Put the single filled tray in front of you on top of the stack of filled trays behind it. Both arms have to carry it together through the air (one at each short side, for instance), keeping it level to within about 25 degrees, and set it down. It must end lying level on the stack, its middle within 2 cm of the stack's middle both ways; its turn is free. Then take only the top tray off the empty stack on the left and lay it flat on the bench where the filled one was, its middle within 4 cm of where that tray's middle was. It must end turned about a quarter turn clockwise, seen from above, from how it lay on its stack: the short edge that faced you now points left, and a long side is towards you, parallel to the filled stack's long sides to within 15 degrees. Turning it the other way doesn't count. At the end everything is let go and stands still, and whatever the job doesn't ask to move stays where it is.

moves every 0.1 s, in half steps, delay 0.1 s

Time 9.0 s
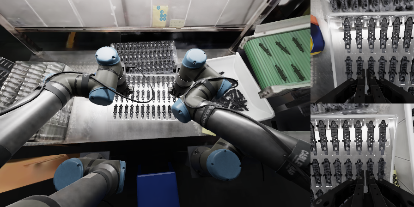C569 R536665326500600500600500500007 L460664326500600500600500500007

R496496533500498500493 L495498530500498500493
R496498533 L493500529
R494498532 L493500529
R494500532 L493500529
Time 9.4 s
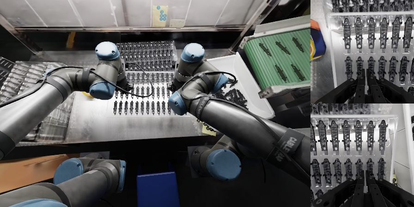C569 R535664331500600500600500501007 L459664331500600500600500500007

R496500533 L495500530
R496498533 L495500530500498500492
R496498533502498501493 L495502530
R496498533 L494500532
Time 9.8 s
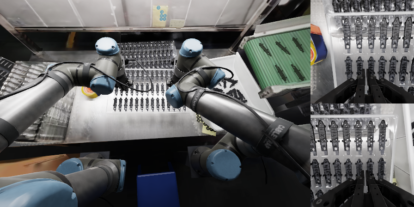C569 R534664337500600500600500501007 L458664336500600500600500501007

R496500533 L495502530
R496498533 L494500532
R496498533 L495500530
R496498533 L495500530500498500492
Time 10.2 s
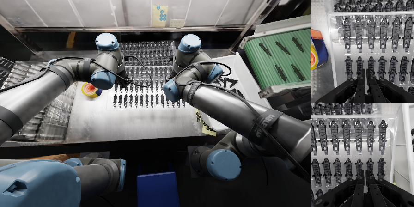C569 R533664343500600500600500502007 L458664341500600500600500501007

R494500532 L493502529
R494500532500498500493 L493502529
R496498533 L495500530
R496498533 L496500528
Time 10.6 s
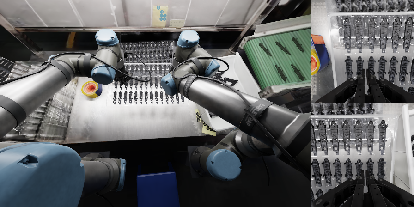C569 R532664348500600500600500503007 L457664347500600500600500502007

R496500533 L495500530
R494500532 L493502529500498500492
R496498533 L495502530
R496498533500498500493 L495502530
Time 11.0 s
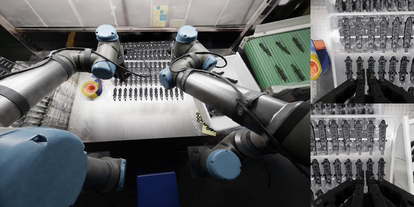C569 R532664354500600500600500503007 L456664352499600500600501503007

R496498533 L495500530
R494500532 L494500527
R494500532 L495500530498498499493
R496500533 L495502530
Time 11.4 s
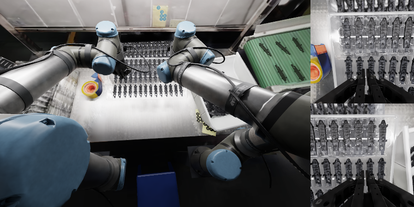C569 R531664360500600500600500504007 L455664357499600500600501503007

R496498533 L495502530
R496498533 L495502530
R495498530499498502493 L496500528
R497500531 L496502528
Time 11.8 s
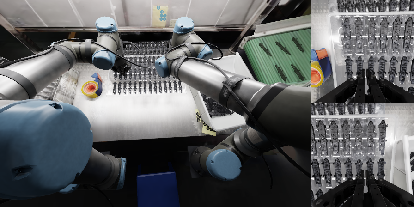C569 R530664365500600500600500504007 L454664362500600500600500504007

R496500533 L496502528500498500493
R494500532 L495502530
R494498532 L493500529
R494498532 L495502530
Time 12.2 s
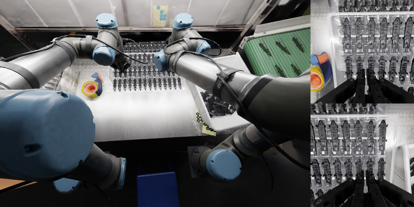C569 R529664371500600499600500505007 L453664367500600500600500505007

R496498533502498501493 L495502530
R496500533 L496502528
R496498533 L493500529500498500493
R494500532 L495502530
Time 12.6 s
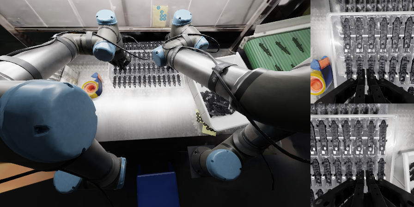C569 R528664377500600500600500506007 L453664373500600500600500505007

R494500532 L495502530
R496500533500498500493 L495502530
R496498533 L496500528
R497498531 L496502528
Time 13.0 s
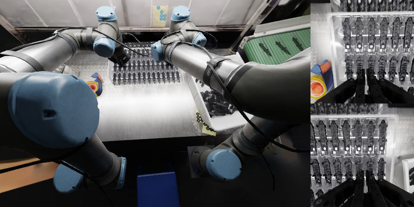C569 R528664382500600500600500506007 L452664378500600500600500506007

R494500532 L495502530500498500492
R494500532 L495502530
R494500532 L495502530
R496498533 L495502530
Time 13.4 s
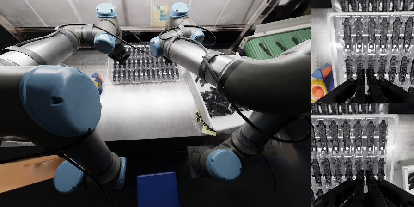C569 R527664388500600500600500507007 L451664383499600500600501507007

R496498533500498500493 L495502530
R496498533 L496502528
R494500532 L496502528498498499493
R495500530 L494502527
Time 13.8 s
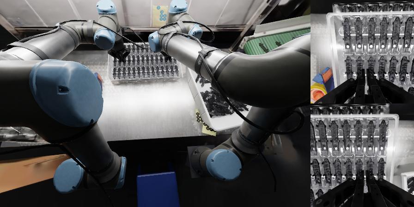C569 R526664394500600500600500507007 L450664388499600500600501507007

R495500530 L494502527
R496500528 L496502526
R497500527 L497502524
R498500522500498500493 L497502519
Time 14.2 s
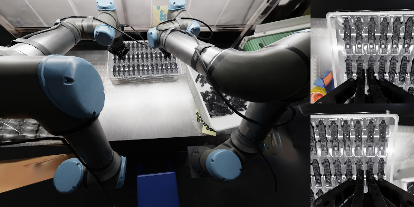C569 R525664399500600500600500508007 L449664393500600500600500508007

R497500519 L497504519
R497502519 L496504517
R496504517 L496506517
R498504515 L498504515
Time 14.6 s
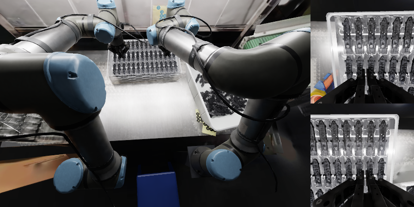C569 R525665402500600500600500508007 L449664396500600500600500508007

R499502513 L498506515
R499502513 L499504513
R498502511 L498504511
R498504506 L498506506
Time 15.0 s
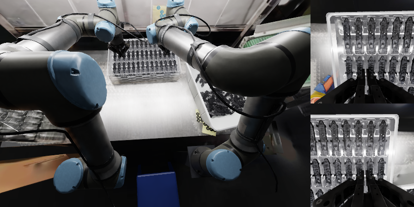C569 R524665405500600500600500508007 L449665398500600500600500508007

R500506504 L500508504
R500508504 L500510504
R500508504 L500510504
R500506504 L500508504
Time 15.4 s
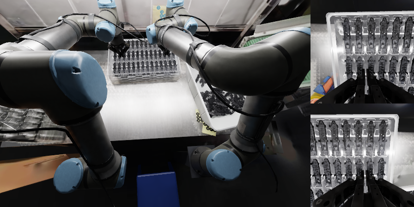C569 R524666405500600500600500508007 L448666399500600500600500508007

R501504503 L500508504
R499504502 L498506503
R499504502 L499508502
R499506502 L499508502
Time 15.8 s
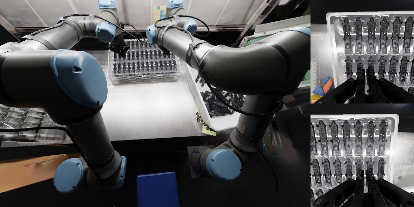C569 R524667406500600500600500508007 L448666400500600500600500508007

R501508503 L501508503
R501506503 L501508503
R501506503 L501508503
R501506503 L500508504
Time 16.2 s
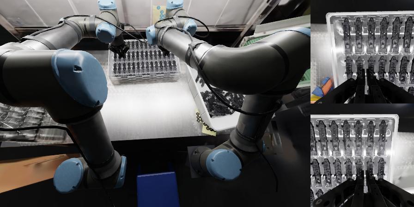C569 R524668406500600500600500508007 L448667400500600500600500508007

R499506502 L500508504
R499506502 L499508502
L499504502
hold
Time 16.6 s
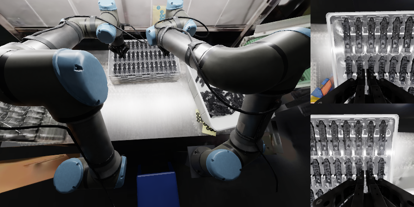C569 R524669406500600500600500508007 L448668400500600500600500508007

hold
hold
R499500502500500500516 L499502502500498500515
R500500500500500500516 L499500502500498500515
R500498500500500500516 L499500502500498500515
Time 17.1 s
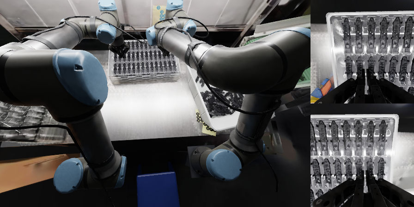C569 R524669406500600500600500508013 L448669400500600500600500508012

R500498500500500500505 L500498500500500500506
R500486500 L500488500
R500474500 L500476500
R500466500 L500466500
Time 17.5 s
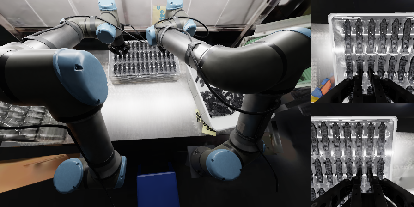C569 R524668406500600500600500508023 L448668400500600499600500508022

R501464503 L500462500
R502464501500500500540 L500462500
R500462500500500500540 L499462502
R500476500500500500540 L500476500
